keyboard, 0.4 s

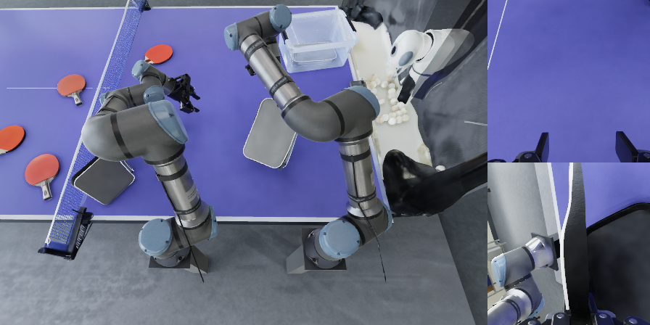R 131 796 675, 23 65 -72, 13 72 69, 17. L -232 953 805, 57 82 12, -1 15 -99, 66. Camera 1094, -1 89 46, 100 1 0

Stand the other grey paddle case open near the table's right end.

R> d9 r20 s10 i4 q8 l3 x17 L> a1 r6 k1 j2 z5
